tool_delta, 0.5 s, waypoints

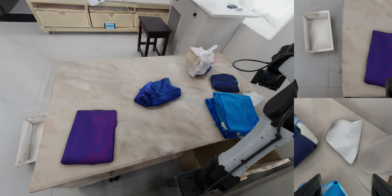R 655 395 426, 60 75 28, 66 -26 -70, 55. L -382 255 128, -12 88 46, 96 -1 27, 98. Camera 1011, 10 80 59, 99 -12 0

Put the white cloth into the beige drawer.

R534487561496505490501 L500500500500500500500
